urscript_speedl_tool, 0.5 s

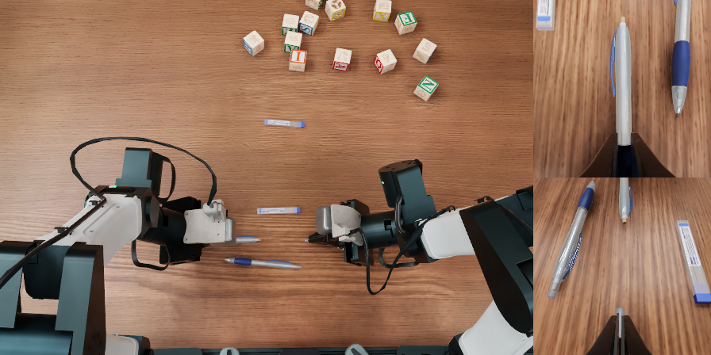R 89 884 182, -84 54 -2, -2 0 100, 5. L -91 882 181, 56 83 -1, 2 -2 -100, 10. Camera 898, 0 95 32, 100 0 0

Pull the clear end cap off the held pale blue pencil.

speedl(in_tool([0.001, 0.000, 0.000, 0.00, 0.00, 0.00]), a=5) # right
rq_move(195) # right
speedl(in_tool([0.000, 0.000, 0.000, 0.00, 0.00, 0.00]), a=5) # left
rq_move(234) # left
